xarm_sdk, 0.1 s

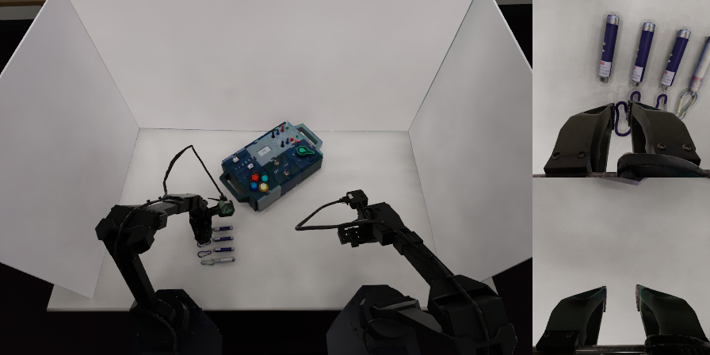R 196 -259 154, 0 -1 -100, -17 98 -1, 30. L 284 222 38, -7 -1 -100, -96 -26 7, 13. Camera -127 5 1078, 51 0 -86, -3 -100 -2
right.set_servo_cartesian([196.2, -259.2, 154.2, -179.6, -0.2, -170.0])
right.set_gripper_position(385)
left.set_servo_cartesian([283.7, 221.5, 37.9, 175.8, 0.3, -75.2])
left.set_gripper_position(171)

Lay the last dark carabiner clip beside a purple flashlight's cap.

right.set_servo_cartesian([196.1, -259.3, 154.1, -179.6, -0.2, -170.1])
right.set_gripper_position(394)
left.set_servo_cartesian([304.6, 220.6, 37.0, 176.8, 0.1, -81.0])
left.set_gripper_position(105)
